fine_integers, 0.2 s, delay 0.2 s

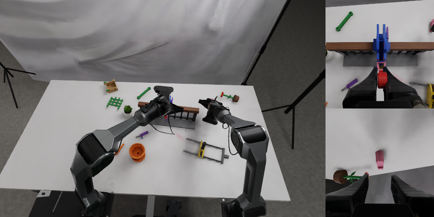R 536 -238 71, 71 -17 -68, 30 95 8, 38. L 387 27 215, 54 -5 -84, -7 -100 2, 9. Camera -98 10 910, 57 4 -82, 6 -100 0
53606,-23769,7114,3990,22875,-583,3820,38738,2694,21472,29804,-958,8701,908

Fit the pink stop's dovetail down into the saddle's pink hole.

53720,-23523,4851,3323,23427,-1218,3828,40019,2477,21721,29523,-1176,9343,0
